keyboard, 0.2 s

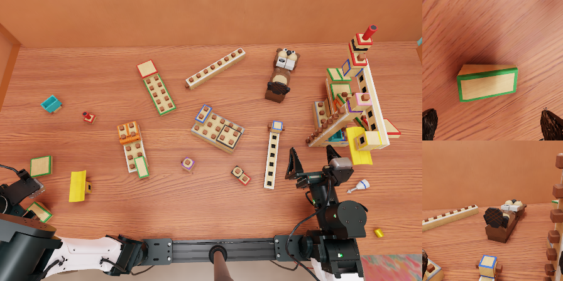R 262 607 189, -11 4 99, 99 10 11, 96. L -526 716 46, 0 100 -1, 79 0 -62, 83. Camera 796, 0 94 34, 100 0 0

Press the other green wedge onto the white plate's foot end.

L> f1
